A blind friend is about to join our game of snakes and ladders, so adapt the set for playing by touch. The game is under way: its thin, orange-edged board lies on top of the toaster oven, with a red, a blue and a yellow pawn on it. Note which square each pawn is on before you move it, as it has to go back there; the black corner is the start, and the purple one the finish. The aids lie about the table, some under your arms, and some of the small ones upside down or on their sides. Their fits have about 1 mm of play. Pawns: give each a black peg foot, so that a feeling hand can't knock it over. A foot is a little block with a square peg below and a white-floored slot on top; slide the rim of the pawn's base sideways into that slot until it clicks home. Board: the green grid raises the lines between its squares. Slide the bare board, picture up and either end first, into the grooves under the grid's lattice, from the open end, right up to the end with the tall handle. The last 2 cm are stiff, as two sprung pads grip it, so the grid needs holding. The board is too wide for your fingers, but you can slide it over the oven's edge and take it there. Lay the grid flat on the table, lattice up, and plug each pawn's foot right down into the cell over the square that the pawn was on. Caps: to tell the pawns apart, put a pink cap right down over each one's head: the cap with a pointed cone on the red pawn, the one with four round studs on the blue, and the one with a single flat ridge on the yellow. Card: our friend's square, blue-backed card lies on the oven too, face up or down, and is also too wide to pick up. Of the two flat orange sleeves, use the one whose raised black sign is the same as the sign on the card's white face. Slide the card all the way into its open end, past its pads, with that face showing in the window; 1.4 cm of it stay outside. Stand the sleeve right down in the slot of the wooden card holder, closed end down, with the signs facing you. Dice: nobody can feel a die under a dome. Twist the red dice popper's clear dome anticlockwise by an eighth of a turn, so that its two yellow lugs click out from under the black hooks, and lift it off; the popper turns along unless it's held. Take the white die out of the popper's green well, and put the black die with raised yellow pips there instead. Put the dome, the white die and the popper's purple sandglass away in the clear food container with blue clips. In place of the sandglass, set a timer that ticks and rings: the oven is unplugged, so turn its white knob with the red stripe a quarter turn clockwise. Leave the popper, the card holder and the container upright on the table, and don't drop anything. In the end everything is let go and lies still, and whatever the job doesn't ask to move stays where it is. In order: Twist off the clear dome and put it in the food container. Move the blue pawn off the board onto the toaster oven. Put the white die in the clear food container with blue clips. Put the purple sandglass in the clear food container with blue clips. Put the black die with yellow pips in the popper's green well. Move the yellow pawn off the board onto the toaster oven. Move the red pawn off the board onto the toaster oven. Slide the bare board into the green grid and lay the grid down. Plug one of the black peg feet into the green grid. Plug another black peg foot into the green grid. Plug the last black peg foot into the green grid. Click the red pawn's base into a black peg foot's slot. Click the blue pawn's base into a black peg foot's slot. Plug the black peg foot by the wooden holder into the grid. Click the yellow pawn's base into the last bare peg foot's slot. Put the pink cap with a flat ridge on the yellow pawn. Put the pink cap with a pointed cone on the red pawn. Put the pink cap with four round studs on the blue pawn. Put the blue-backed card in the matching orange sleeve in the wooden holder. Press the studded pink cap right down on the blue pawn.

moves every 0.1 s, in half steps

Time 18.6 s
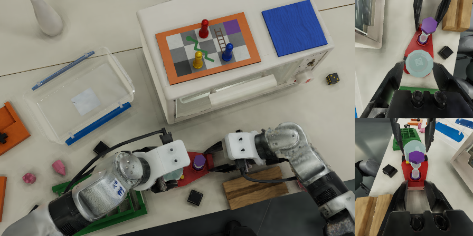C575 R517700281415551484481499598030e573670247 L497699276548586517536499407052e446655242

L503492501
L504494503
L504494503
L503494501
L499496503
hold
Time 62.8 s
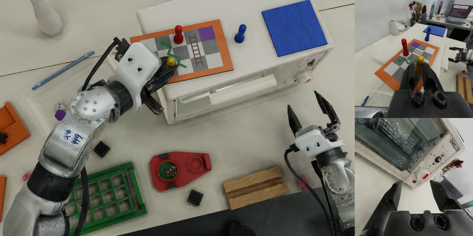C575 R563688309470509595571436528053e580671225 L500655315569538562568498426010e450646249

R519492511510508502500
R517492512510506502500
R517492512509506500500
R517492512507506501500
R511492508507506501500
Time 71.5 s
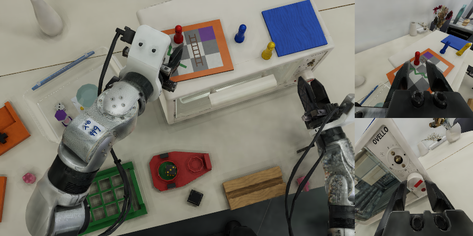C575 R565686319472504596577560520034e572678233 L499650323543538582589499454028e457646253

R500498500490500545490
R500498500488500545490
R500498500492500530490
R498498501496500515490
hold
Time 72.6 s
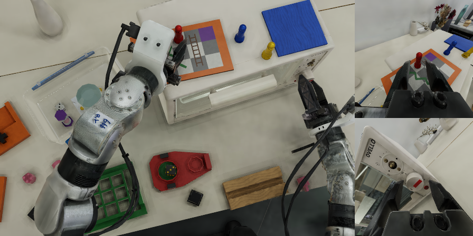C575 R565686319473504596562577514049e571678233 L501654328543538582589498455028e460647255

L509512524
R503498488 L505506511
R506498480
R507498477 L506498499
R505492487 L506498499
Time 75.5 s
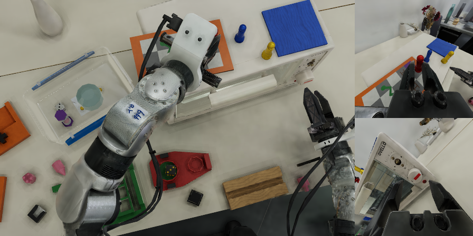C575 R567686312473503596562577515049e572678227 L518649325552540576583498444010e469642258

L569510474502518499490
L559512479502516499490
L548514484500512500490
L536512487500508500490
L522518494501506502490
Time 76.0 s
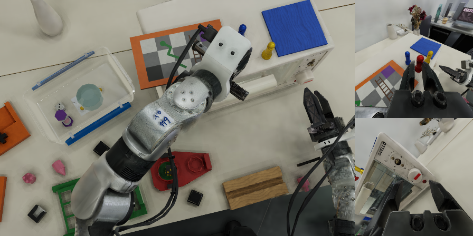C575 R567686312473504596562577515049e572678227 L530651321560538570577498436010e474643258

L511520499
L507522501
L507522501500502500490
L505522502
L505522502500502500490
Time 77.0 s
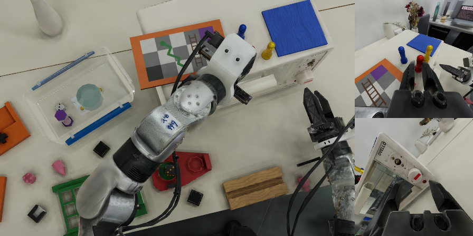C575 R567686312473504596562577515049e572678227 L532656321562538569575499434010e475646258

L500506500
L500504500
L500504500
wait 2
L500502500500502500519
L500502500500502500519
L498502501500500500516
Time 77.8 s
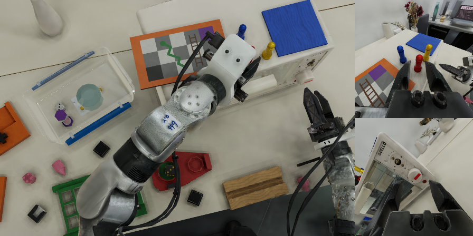C575 R567686312473504596562577515049e572678227 L533657321562538568574499433027e475646258

hold
hold
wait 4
L488482484
L475466470
L462450461504506505500
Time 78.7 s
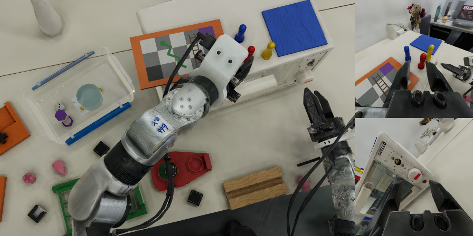C575 R567686312473504596562577515049e572678227 L528653319561537570576501435028e471646258

L461444459510510511500
L466456470510508513500
L469466472517512516500
L463476478522514523500
L452482483529514528506
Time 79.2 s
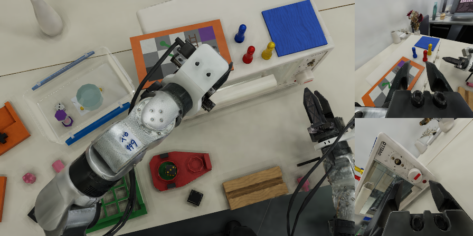C575 R567686312473504596562577515049e572678227 L518645314560537571570518431029e461642255

L456488486534516530506
L456490487535516528506
L455496490535514528500
R483482484493498494500 L463500491532512525500
R467464467488496488500 L467500491530512521500
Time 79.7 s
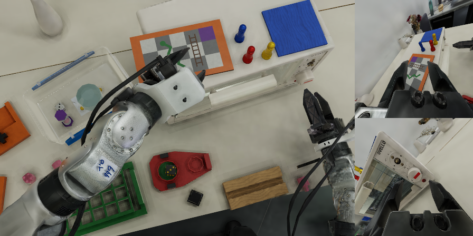C575 R566685311473507596564576512049e573678225 L507644311561532573556548433036e450641249

R454446458486492484500 L471498494526510518500
R438452463489488481495 L469498495526508517506
R428466465488486479495 L469498495526508517506
R421480464487486477500 L467500496526506517500
R442490475491490485500 L479498499519504511500
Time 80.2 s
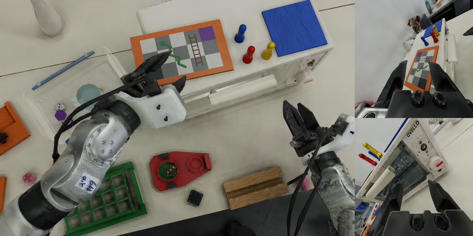C575 R553677303468521592574567510045e575676220 L500644310561526575545566440041e444642243

R442494475491488485500 L479498499518504509500
R435500471490486483500 L472498498520504510500
R419502463488482479500 L463500497525504515500
R439502474491488485500 L477498498519504511500
R439504474492486484492 L478498499519504511505
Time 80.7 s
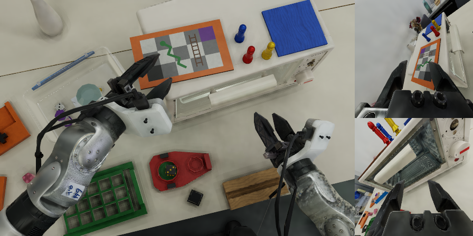C575 R541676297463531588580558513043e575677221 L496644309562521575537577448042e440643239

R434506469491486482492 L471500500519504513505
R419508463492482477495 L462502498525504515500
R440508471494486483500 L471500500519502511500
R440512471494486483500 L471500500519502511500
R436514468493484481500 L468500502521500512500
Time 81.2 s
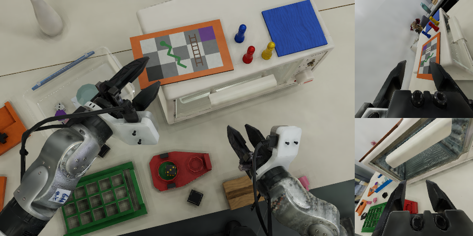C575 R527677292459540582585548519037e572678226 L491645308564516575527587459046e438644235

R420512462493480477500 L461504501525500515500e491516480
R442512470494486483500 L470502501518500509500e494514487
R441516468495486480492 L470496503520500510500
R436518468494486478492 L468494502523500511500
R420516462497480475495 L461500503527500514500
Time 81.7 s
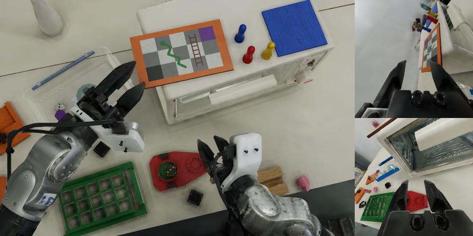C575 R513677286456548576589536528029e565681234 L485646308564510576518594472046e436646232

R442516470496486482500 L469500504519498511500
R443522469497486479500 L471502505519498511500
R438522467498486477500 L469504506521496512500
R422520462499482474500 L464508508525496515500
R444518471499488478500 L470506507517496512500
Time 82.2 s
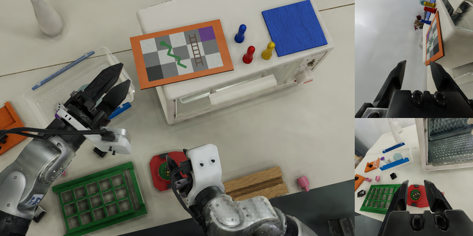C575 R499679279456554571590524538029e554682241 L480647309563505577508599487046e436647230

R444522471501488478500 L485512516514496511500
R437524470504488476500 L497522526514496511500
R427522466506486475500 L500528533517494512500
R445520473505488478500 L498522529514494511500
R458526482507492481500e458504482 L493510519508494507500
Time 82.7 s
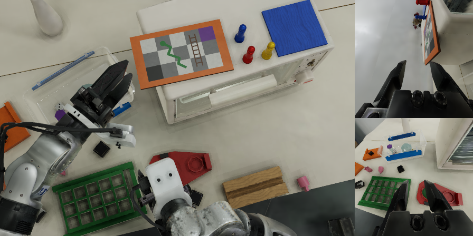C575 R487683274459559569589510545029e543682243 L481652313562502578500600497046e438650233

R468530489507494486500e471504481 L491502509
R476522491506496490500e484502490 L491496504e500504500
R480518496506494490500 L491494504
R476514491504494494500 L493494503
R481510493503496496500e494496507 L493496503e500500500
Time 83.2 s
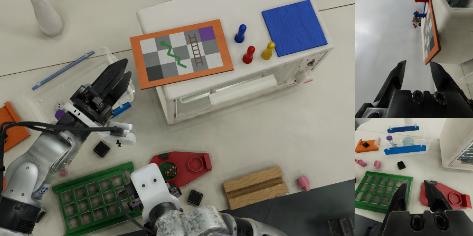C575 R483688273462561570589502546029e540683241 L480652313562502579499600498046e438650234

R481508493504496498500 L493498503
R481508493505496497500 L495500503
R486506493503496496500e494496505 Le500500500
R484504494504496498500
R486500493e494496507 Le500500500
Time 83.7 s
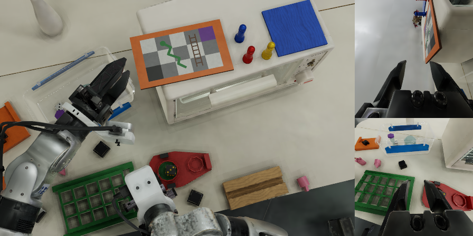C575 R481690273462560571588500547029e539682242 L480652314561502579499600498046e438650234

R486506493503496496500
R488502494e494496507 Le500500500
R486506493
R483504492504496498500
R487504495
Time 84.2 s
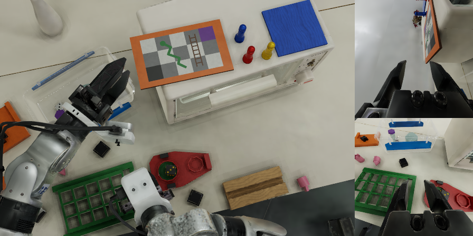C575 R480692273463561570588497548029e539682243 L480652314561502579499600499046e438650234

R489498496
R491496495
R491496495
R492496497
R492496497
R494496496
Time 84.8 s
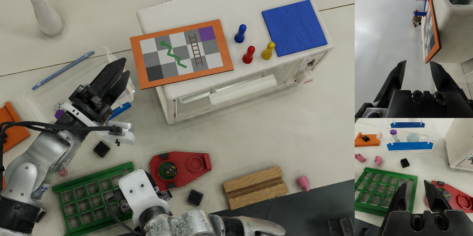C575 R479691272463560571587497549029e538682243 L480652314561502579499600498046e438650234

R496498497
hold
hold
hold
R506518493 L502520499499498498500
R511532486 L504536498
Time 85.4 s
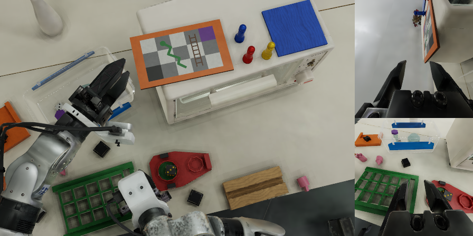C575 R479693271462560571587497549029e538682242 L479654314560502580500600498046e438651233

R513534485 L505536497497498499500
R502526499 L513526505501500502493
R494522510e498504487 L516518510501500502493
R494522516e495504489 L518518514501500502495
R499514512 L509510509
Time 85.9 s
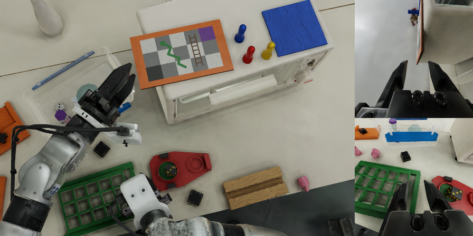C575 R479698271462559571587497550029e540683240 L481659315559502581502600496039e440654235

R502506508 L510502511502500504486
R501504502 L510496513502500504486
R503504501 L513496514502502504492
R503504501 L513500514
R503504501 L513500514
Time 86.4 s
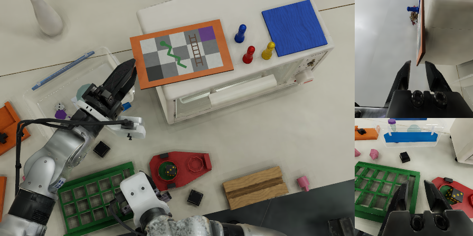C575 R479698272462559571587497549029e540683240 L483659318559502581502600496026e441654237

R504504500499502498471 L512500507
R504504500499502498471 L506498504
R502502499500502500484 L506498499
R499500498500500500492 L506498499
R500500500500500500492 L506496499
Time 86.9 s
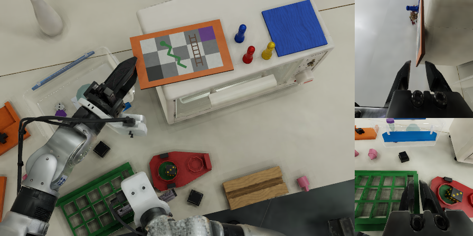C575 R479698272462559571587497549009e540683239 L483660318558502581501600496026e442654238

R500500500500500500492 L506496499
R499500498 L506496499501502502474
L504498500500500500474
L504498500500500500486
hold
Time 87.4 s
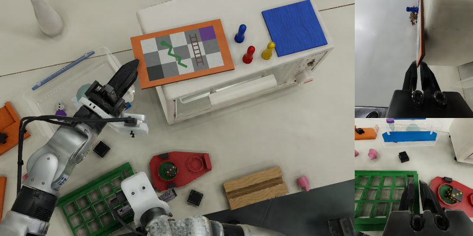C575 R479698272462559571587497549009e540683239 L484659319559503581500600496004e442654238

hold
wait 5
L485478492502498499496
L473456484
L464434475509486491496
L465426472516476483496
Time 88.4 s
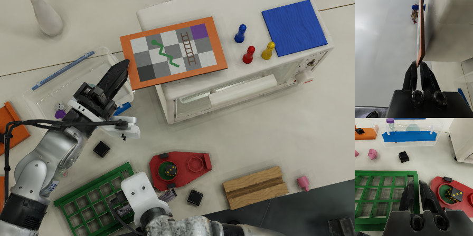C575 R479698272462559571587497548009e540683239 L479653316555501583500600499004e439652234

L459434473522468481496
L450442477525466482496
L435456480525462484496
L428462479524462486496
L421470473524460491496
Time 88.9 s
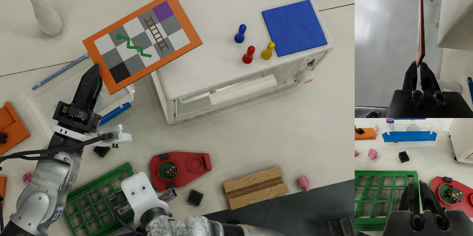C575 R479698272462559571587497548009e540683239 L468644310532482593509598516004e435653225

L417472469525460493496
L441480477518472496496
L440482475517476499496e494506469
L433486470516474501496e494504463
L429486467517472503496
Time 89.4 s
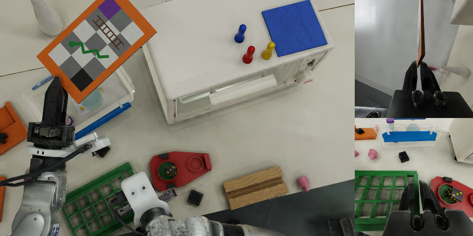C575 R479698272462559571587497548009e540683239 L453643304510472595508596527004e433653217

L433478461517474508496
Re498502490 L433482456516476510496
Re497502488 L426486451514476511496
L429484447513478509496
R502500504 L430482445512480512496
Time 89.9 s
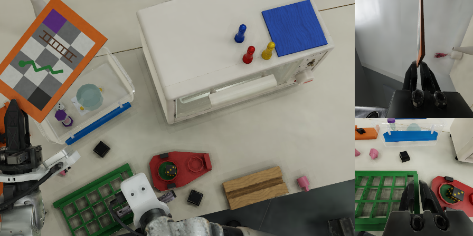C575 R479699272462560571587498549009e540684238 L438641294496465593495593535004e432648207

R504500503 L434480445510482513496
R504500503 L439476440509486515496
L440472438509488518496e507458450
L445462440512492521496e512490441
L452444436516498525496
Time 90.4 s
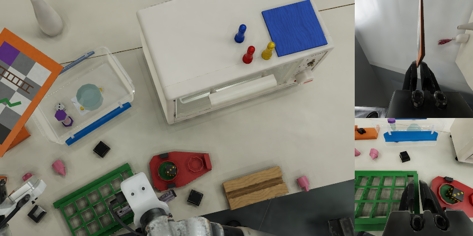C575 R479698272462559571587498549009e540684238 L424641281490462592483592536004e433640196

L460452435506504532496
L465464435500508533496
L471464434495516536496
L474468431491520537496
L481472436488526535496
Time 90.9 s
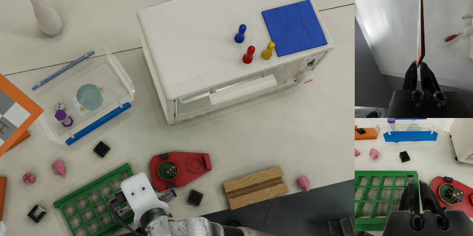C575 R479698272462559571587498549009e540684238 L418633266508464593466586537004e437639186

L488474446489530532496
L492482460486532527496
L493490466485532525496
Re499500503 L492498477487518515496e490478531
Re502498508 L489504485492506506496e497490512
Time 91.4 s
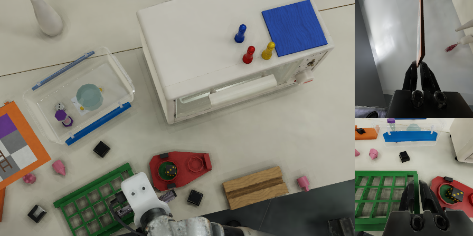C575 R479698272462559571587498549009e540684238 L418629260534475590458582539004e435634192

R500486500 L492512493493510508496
R496486497e497496512 L495512498494510507496e493488528
R496474495 L496522500488516512496
R496450506501498506492 L492518493492510506496
R495454504502498508492e495492518 L492516497491504504496e497492521
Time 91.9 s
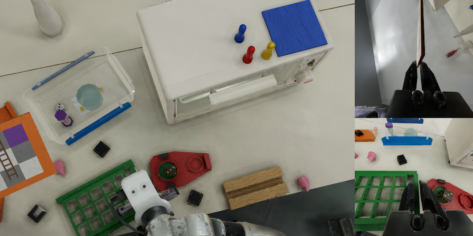C575 R481694273464559573588494548009e539683241 L419630261546480587457580541004e434631198

R494440512502496514492 L488512493495496498496
R494456507501496511492 L491510495
R500440518506498517492 L492510497
R505434529510498522492 L492508497
R505424535514498524492 L495504498
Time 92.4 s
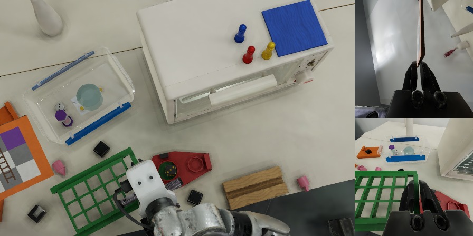C575 R482683278460551576588499548009e540681245 L418632260545482588457581539004e434631198

R506422537515498526492e502492514 L497502499
R505420538515498526492e500492513
R508422540516500525492
R509420542518500525492
R509418542518500525492
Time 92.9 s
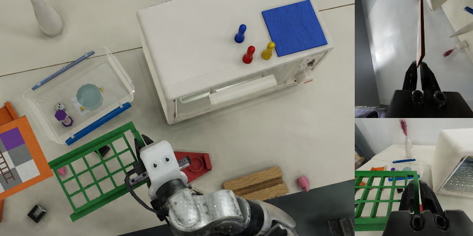C575 R485669286453535581588506548009e542679249 L417632260544482588456581538004e434631198

R508420540516500525492 Le497514499
R508420540516500525492 Le497514499
R510420540516500525492 L499510498
R508424536516500524492 L498518501492500502496
R505444524511498519492
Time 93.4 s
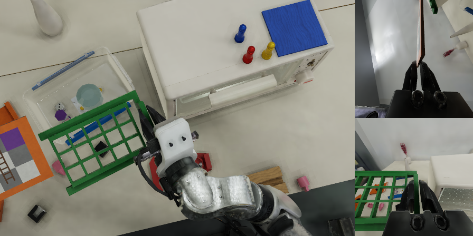C575 R487655295450519585587512548009e543675255 L417632260544482588457582538004e433633197

R502452519509498515492
R502456519510500513492
R502454519510500513492
R504462518508500512492
R503466516508500512492
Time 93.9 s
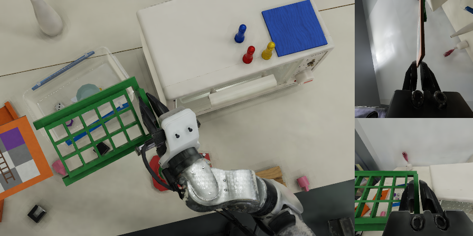C575 R488648298449511585586515549009e543673257 L417632260545482588456581539004e433633198

R502470514507500510492 Le497512499
R502470513507500510492 Le497514499
R502470510506500508492 L497504499
R502470510506500508492 L498510501493500499496
R502472510504500509492
